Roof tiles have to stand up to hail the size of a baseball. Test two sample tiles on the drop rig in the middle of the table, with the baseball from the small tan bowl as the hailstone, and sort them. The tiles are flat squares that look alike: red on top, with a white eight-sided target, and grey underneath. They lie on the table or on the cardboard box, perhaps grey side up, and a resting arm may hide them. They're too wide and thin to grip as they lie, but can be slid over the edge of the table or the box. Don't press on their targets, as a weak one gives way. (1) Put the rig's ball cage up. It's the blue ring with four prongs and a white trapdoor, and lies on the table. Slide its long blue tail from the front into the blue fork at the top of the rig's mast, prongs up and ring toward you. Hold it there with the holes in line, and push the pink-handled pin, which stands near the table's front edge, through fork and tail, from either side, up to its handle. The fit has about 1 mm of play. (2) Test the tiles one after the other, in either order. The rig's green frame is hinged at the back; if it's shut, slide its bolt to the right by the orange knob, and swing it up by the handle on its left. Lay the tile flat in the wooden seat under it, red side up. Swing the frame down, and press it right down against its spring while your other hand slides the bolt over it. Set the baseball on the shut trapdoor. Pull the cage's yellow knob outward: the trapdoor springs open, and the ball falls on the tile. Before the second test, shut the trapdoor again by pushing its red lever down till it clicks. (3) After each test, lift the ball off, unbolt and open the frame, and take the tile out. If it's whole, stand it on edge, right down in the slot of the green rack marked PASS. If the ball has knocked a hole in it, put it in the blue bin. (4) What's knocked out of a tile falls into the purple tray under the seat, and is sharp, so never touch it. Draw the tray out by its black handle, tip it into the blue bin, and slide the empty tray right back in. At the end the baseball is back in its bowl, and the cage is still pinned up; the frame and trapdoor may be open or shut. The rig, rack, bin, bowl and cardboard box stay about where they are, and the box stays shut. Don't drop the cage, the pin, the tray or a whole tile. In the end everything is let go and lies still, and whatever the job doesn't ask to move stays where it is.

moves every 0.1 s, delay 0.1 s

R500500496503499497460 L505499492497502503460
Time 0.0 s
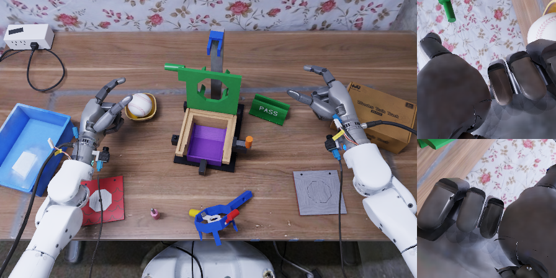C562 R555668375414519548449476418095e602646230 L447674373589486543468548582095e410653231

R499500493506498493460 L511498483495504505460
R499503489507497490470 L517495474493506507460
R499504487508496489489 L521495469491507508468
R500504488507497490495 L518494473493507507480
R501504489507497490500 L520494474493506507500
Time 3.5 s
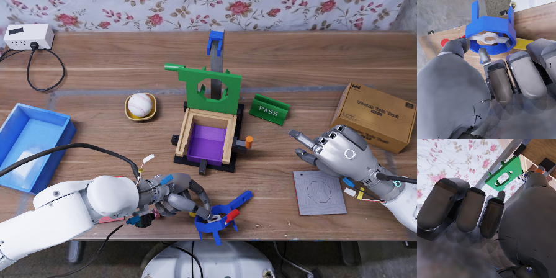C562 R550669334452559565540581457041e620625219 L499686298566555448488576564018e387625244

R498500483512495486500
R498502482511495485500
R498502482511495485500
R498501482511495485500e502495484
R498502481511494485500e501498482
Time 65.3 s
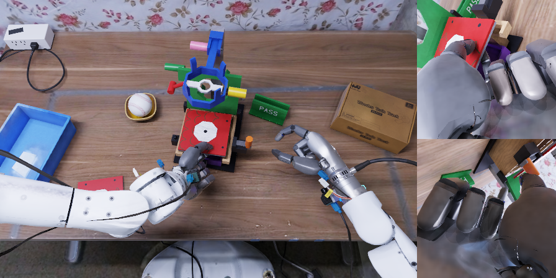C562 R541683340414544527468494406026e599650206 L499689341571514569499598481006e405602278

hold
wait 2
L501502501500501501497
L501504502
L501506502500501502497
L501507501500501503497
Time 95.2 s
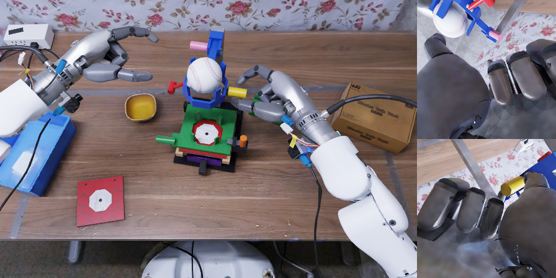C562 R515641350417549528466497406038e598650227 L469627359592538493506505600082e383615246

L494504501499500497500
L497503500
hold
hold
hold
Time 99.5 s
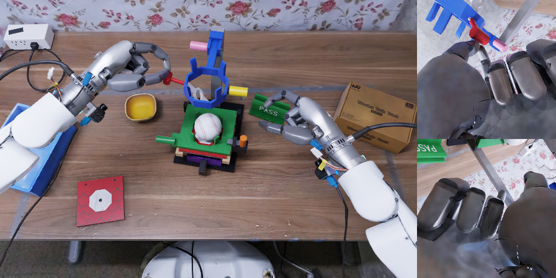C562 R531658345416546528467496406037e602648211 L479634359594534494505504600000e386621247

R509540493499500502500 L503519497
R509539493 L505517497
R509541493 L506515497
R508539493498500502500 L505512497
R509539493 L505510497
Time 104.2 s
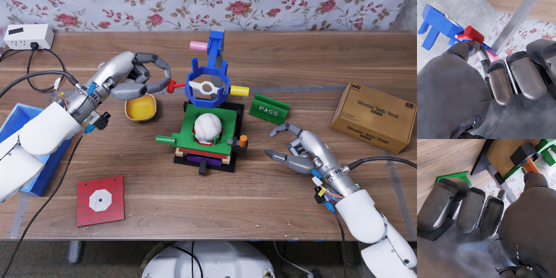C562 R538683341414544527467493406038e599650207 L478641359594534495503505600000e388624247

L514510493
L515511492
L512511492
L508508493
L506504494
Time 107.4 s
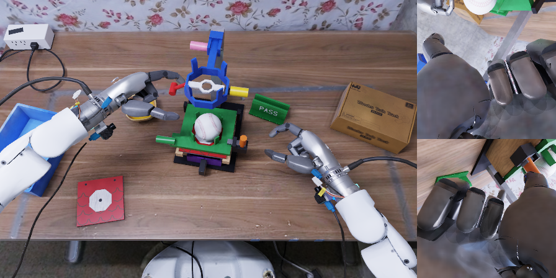C562 R538683341414544527467493406038e599650207 L481661356585551486511508599086e391626251

L514517497500502504500
L513516497500502504500
L513516497500501503500
L510513498500501503500
L508511498
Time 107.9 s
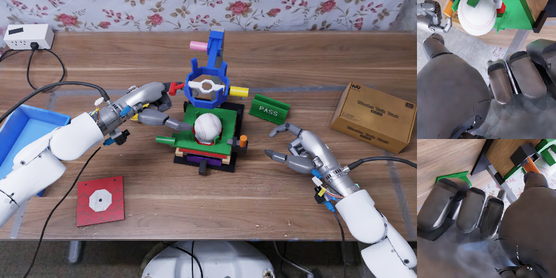C562 R538683341414544527467493406038e599650207 L487669355581557484514509599086e394628253

L506509498499501502500
L506508498
L506507499500501502500
L506508498
L505507499500500502500
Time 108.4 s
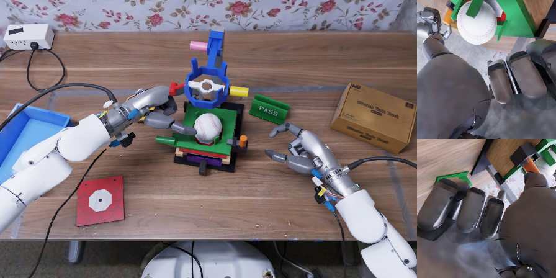C562 R538683341414544527467493406038e599650207 L490673354579559482515510598086e396629254

L504506499
L503503498
L503501499
L502501499
L502501499
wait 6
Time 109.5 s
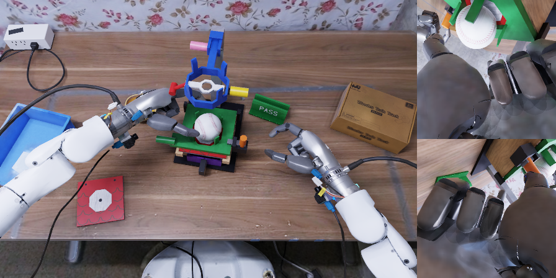C562 R538683341414544527467493406038e599650207 L491675354578560483514510598086e396630254

hold
L507505499499499502500
L513510497498498504500
L513507496499499503500
L510507496500499504500
L507509498500498505500
L508508497499499505500
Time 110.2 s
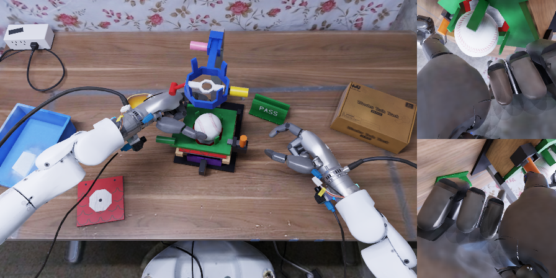C562 R538683341414544527467493406038e599650207 L495678353574565484511512599086e396630254

L505505498499499503500
L502504499501499504500
L501505499502499506500
L500507499501500506500
L500506500501500506500
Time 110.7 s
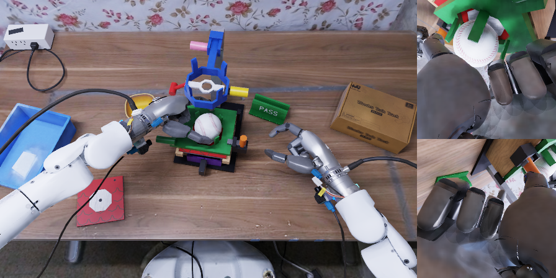C562 R538683341414544527467493406038e599650207 L497682352569571486508512599086e396630254

L499506500501499506500
L501502499501500503500
hold
hold
hold
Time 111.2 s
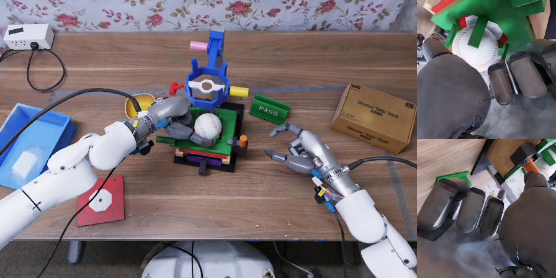C562 R538683341414544527467493406038e599650207 L497684352565575487507511599086e396629254

hold
L499500501500500500462
L499500501500500500462
L499501500499500500487
L500501499499500500488
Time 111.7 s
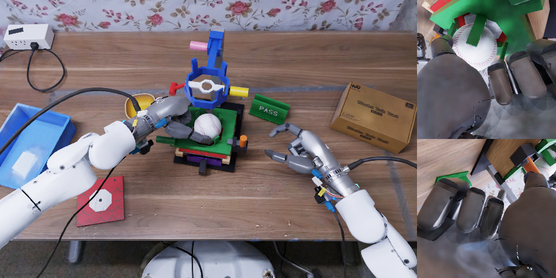C562 R538683341414544527467493406038e599650207 L497683353565575487507511599065e396629254

L500501500500500500488
L500501500500500500488
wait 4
L500496500499500496490
L500491500498501492490
L500480500499503487490
L500471502501505484490
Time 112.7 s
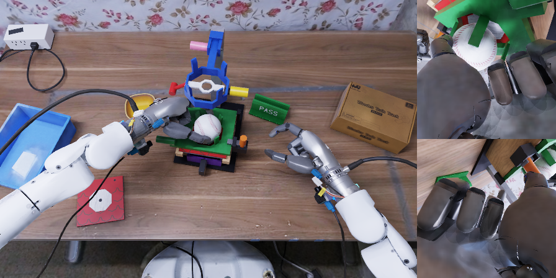C562 R538683341414544527467493406038e599650207 L497682352570570484509513599065e396629254

L486467507503498490490
L472467511503490497490
L467476514503487502490
L470486515503489503490
L472495514501490503490
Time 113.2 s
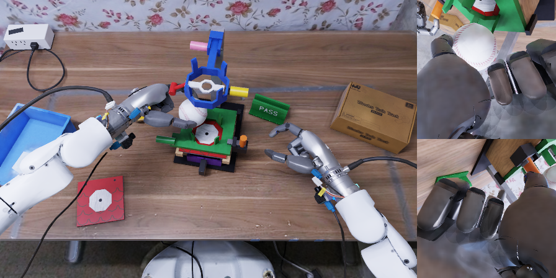C562 R538683341414544527467493406038e599650207 L487671357577564494500509600065e391627250

L472502516501489504490
L473505518502489504490
L474507518502490504490
L473509519501490504490
L472510521501489504490
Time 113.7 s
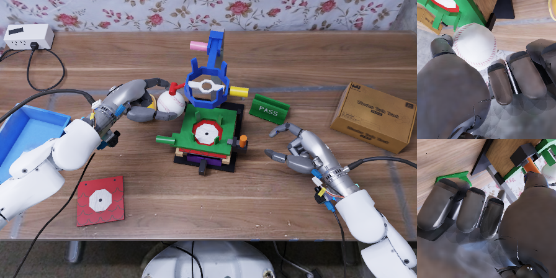C562 R538683341414544527467493406038e599650207 L472675365571570509481507598065e388625247

L472511521501489503490
L474512519501490503490
L473513520502489504490
L473512520502489504490
L476514518501489504490
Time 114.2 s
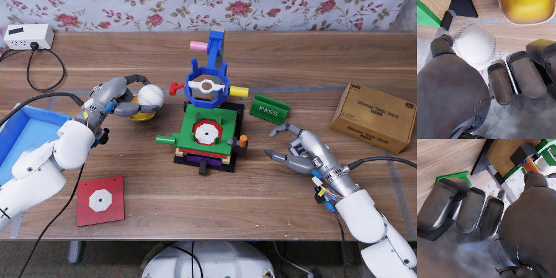C562 R538683341414544527467493406038e599650207 L458682375563574523462504592065e390627248

L478514516501490504490
L483512513501491504490
L486509511501493503490
L493509507501496501490
L496509505501497500490
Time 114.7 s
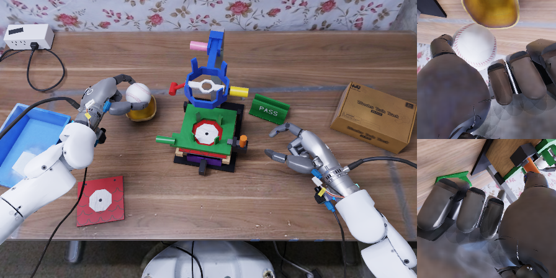C562 R538683341414544527467493406038e599650207 L448689381554578533448500585065e393630249

L499508503
L500507502500499501490
L499505502
L500503503e505506499
L499502503502499500490e505507499
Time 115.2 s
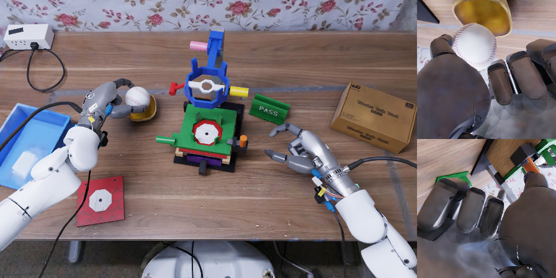C562 R538683341414544527467493406038e599650207 L447694382552579533446500584065e395632250

L500503502
L499502502
L501498502
L501496502
L502496502
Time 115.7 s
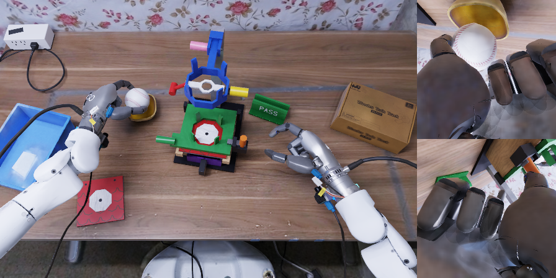C562 R538683341414544527467493406038e599650207 L446696382551579535445499583065e397634250

L502496502
L502496502
L501496501
L501497501
L501498501
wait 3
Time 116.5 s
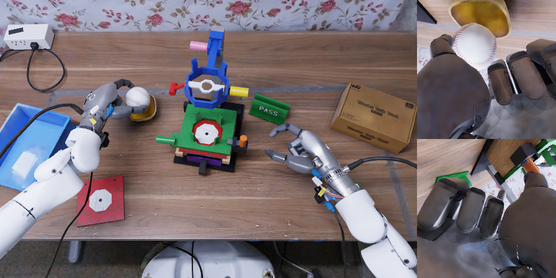C562 R538683341414544527467493406038e599650207 L447696383552578535445499583065e397634250

hold
L499507501
L499513502
L498513501
L499512499
L499511500
L500512499
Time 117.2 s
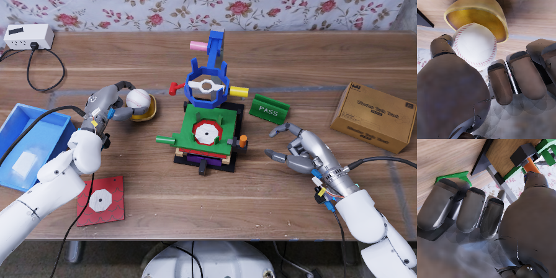C562 R538683341414544527467493406038e599650207 L446699383552578535445499583065e399635251

L500508499
L500507499
L500508499
L500510498
L499510498
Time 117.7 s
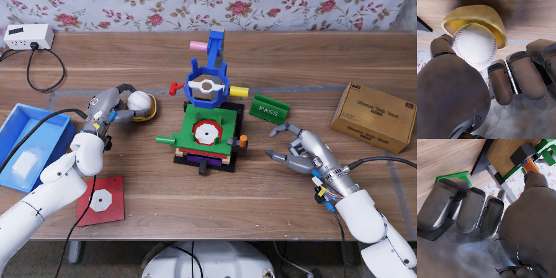C562 R538683341414544527467493406038e599650207 L447703384552578535445499583065e400636251

L500508499
L500506498
L500503498
L500502499
L500502499
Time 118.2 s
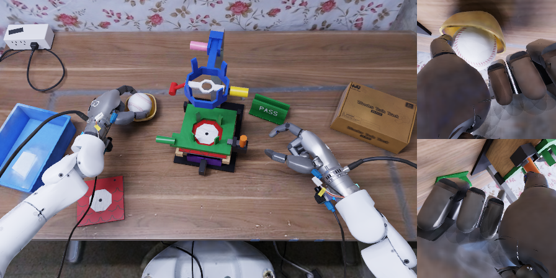C562 R538683341414544527467493406038e598650207 L446705383552578535445499583065e401637252

L500502499
L500502499
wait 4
R491497502 L500500499499500500522
R481495504 L500500499499500500522
R469493506 L496494498500500500514
R463493508 L491489497
R472494506 L491490497
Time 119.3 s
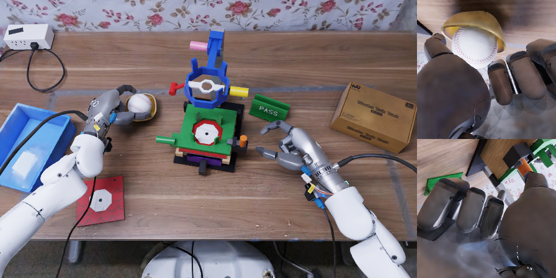C562 R531683343415544527467493406038e596652209 L446703383552578535445499584081e400636251

R480498504 L488484493
R485504504 L484477489
R487506502 L483477492501500501500
R486506502 L497486490506502507500
R485507503 L509496485510505512500
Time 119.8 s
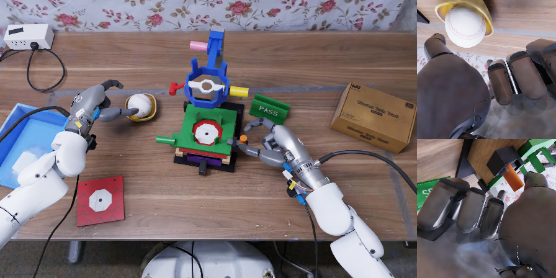C562 R521683345414544527467493406038e592655212 L439694380550578537445495583082e393632246

R489505501 L516503478511507514500
R495502500 L517505475511506514500
L517504474511506514500
L519504474511507513500
L518504474511506514500
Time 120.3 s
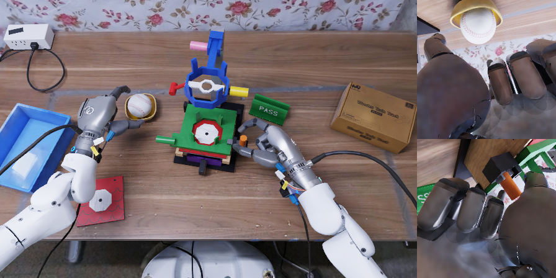C562 R518685345414544527467493406038e590656213 L446692371535579551459464584082e391633241

L518504473512506514500
L519504473512506513500
L517505474511506513500
L510505483506503508500
L510504486505503507500
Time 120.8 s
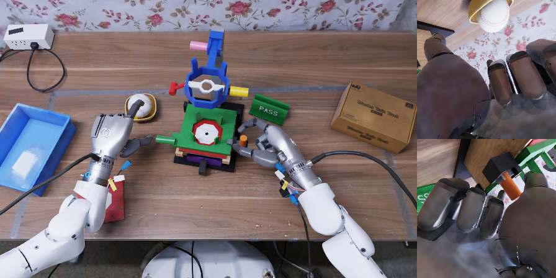C562 R518685345414544527467493406038e590656213 L454692360523573564479439577082e390635237

L509501487507503508500
L511502485506503508500
L507504489503502505500
L507502492503502504500
L506500493504502505500
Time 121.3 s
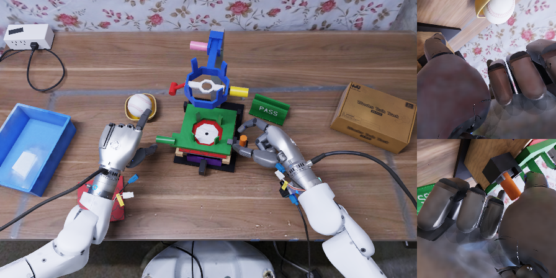C562 R518685345414544527467493406038e590656213 L458691355518569570490430571082e391636235

L506502493504502505500
L505503494504502504500
L504503494503501504500e504506494
L504502494503501505500e503506494
L501502496502500503500
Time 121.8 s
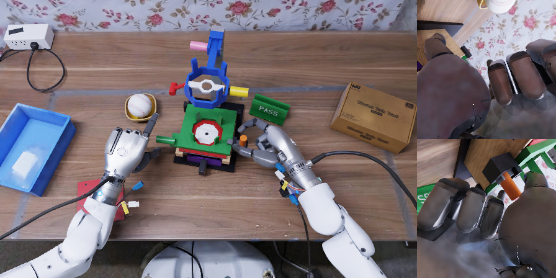C562 R518685345414544527467493406038e590656213 L461691352515564575499424565082e392638235

L499501499
L498501500
hold
hold
L499500500500500500460
L499500500500500500460
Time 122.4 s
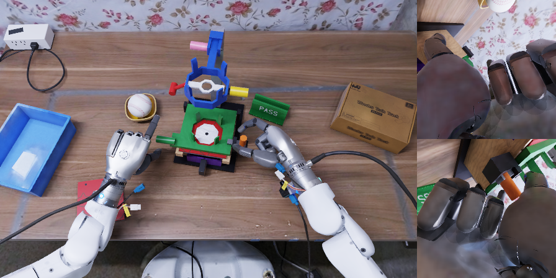C562 R518685345414544527467493406038e590656213 L461692352514564576500424564071e392639234

L499500500500500500460
L499501500500500500471
L499501500500500500483
hold
hold
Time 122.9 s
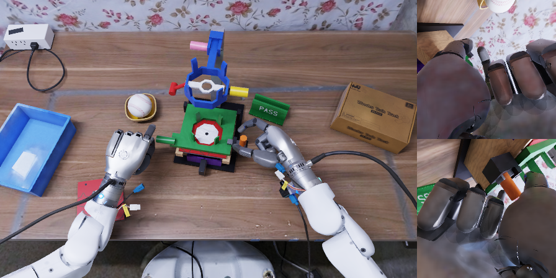C562 R518685345414544527467493406038e590656213 L461692352514564576500423564010e393639234

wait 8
L507500499
L512500498
L515500497
L510500497
L508500497
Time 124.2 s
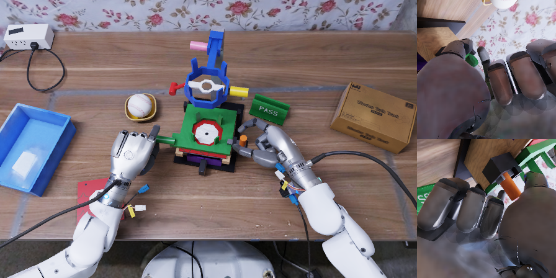C562 R518685345414544527467493406038e590656213 L464692351514564576500423564010e394640234

L508500498
L511500497
L510500497
L510500498
L508501498
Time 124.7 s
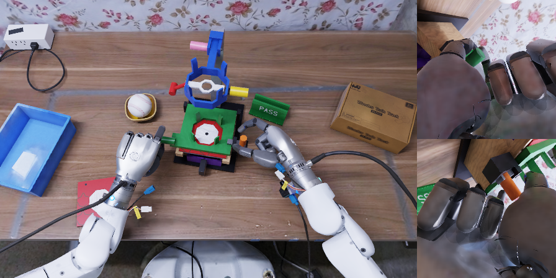C562 R518685345414544527467493406038e590656213 L468692350514564576500423564010e395641234

L505500499
L502500499
hold
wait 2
R500500500500500500470
R500500500500500500470
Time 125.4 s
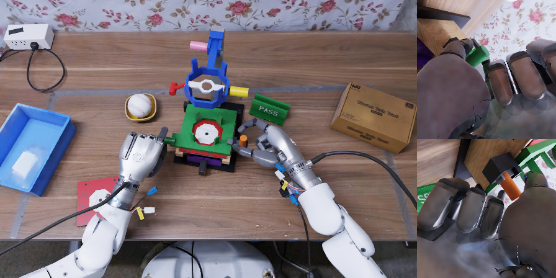C562 R518685345414544527467493406030e590656213 L469692350514564576500424564010e396641234

R500500500500500500489
R502500501
R502500501
R502500501
R502500501
R502500501
R506500501
R508500500
R509500500
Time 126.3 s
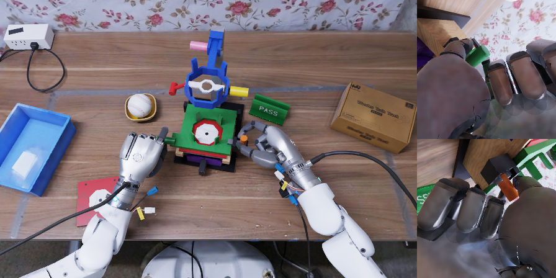C562 R518684345414543526468493406010e590656213 L469692350514564576500424564010e396641234

R510500500
R510500500
R510500500
R507500500
R504500501
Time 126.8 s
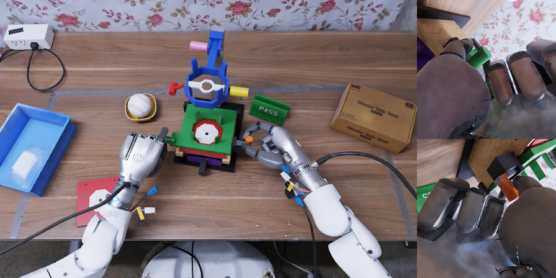C562 R521684344414543526468493406010e592655212 L469692350514564576500424564010e396641234

R504500501
R504500501
R504500501
R504500501
R504500501
R504500501
R504500501500501500528
R504500501500501500528
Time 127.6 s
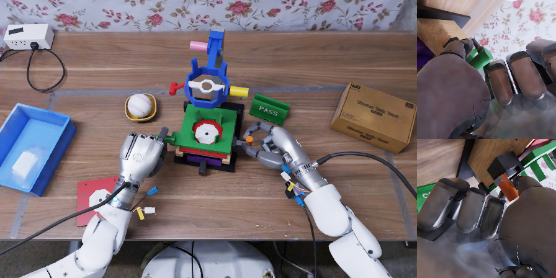C562 R522684344414543527467493406015e592655212 L469692350514564576500424564010e396641234

R501501499500500500515
R498501498
R498500499
R498500499
R498500499
R504497498
R511494498
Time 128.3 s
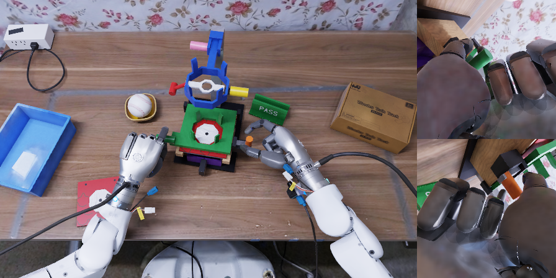C562 R523684344414543527467493406034e592655212 L469692350514564576500424564010e396641234

R521490497
R528487496
R533485494
R533486493
R529489493
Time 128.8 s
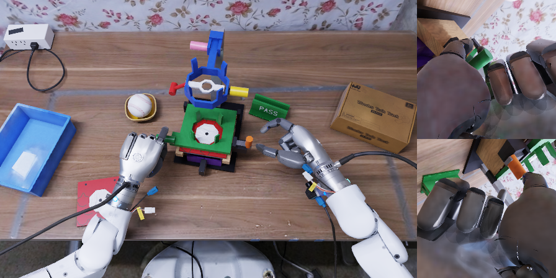C562 R533679342414543527467493406034e598651208 L469692350514564576500424564010e396641234

R517494495
R514495496
R513494496
R515494497
R512495497
